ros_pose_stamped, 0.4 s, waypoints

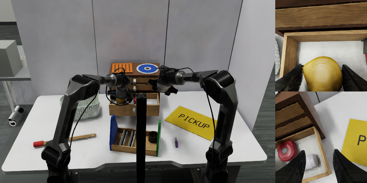R 393 -133 211, 71 -6 -70, -32 -92 -25, 40. L 460 77 109, 52 7 -85, -6 -99 -12, 55. Camera -657 28 870, 84 -3 -54, -4 -100 0
right_pose: {position: {x: 0.3932, y: -0.1330, z: 0.2106}, orientation: {x: -0.900, y: 0.197, z: -0.385, w: 0.052}}
right_gripper: {position: 0.0397}
left_pose: {position: {x: 0.4598, y: 0.0766, z: 0.1086}, orientation: {x: -0.962, y: 0.045, z: -0.266, w: 0.049}}
left_gripper: {position: 0.0549}

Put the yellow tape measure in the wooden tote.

right_pose: {position: {x: 0.3933, y: -0.1330, z: 0.2108}, orientation: {x: -0.900, y: 0.197, z: -0.385, w: 0.052}}
right_gripper: {position: 0.0402}
left_pose: {position: {x: 0.4429, y: 0.0706, z: 0.1656}, orientation: {x: -0.960, y: 0.102, z: -0.259, w: 0.039}}
left_gripper: {position: 0.0142}
